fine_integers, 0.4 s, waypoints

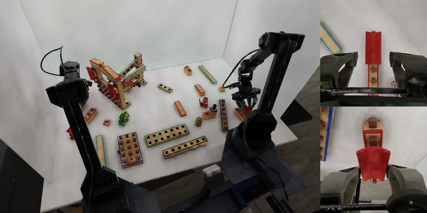R 176 -456 70, -50 2 -86, -2 -100 -1, 43. L 453 367 147, -33 33 -89, 70 72 1, 56. Camera -220 190 828, 60 -24 -76, -38 -92 -1
17608,-45582,7042,-30225,290,8161,4314,45266,36652,14672,-10052,-24912,-2619,5556

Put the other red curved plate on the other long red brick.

17902,-45636,6898,-30247,176,7996,0,45249,36636,14650,-10044,-24910,-2604,5574
